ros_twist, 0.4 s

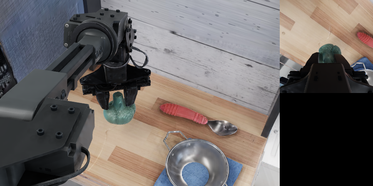R 327 88 91, 0 1 -100, 60 -80 -1, 26. Camera 0 -115 626, 53 26 -81, 44 -90 0

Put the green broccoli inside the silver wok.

twist: {linear: {x: -0.035, y: -0.249, z: 0.015}, angular: {x: 0.00, y: -0.01, z: -0.05}}
gripper: {position: 0.000}
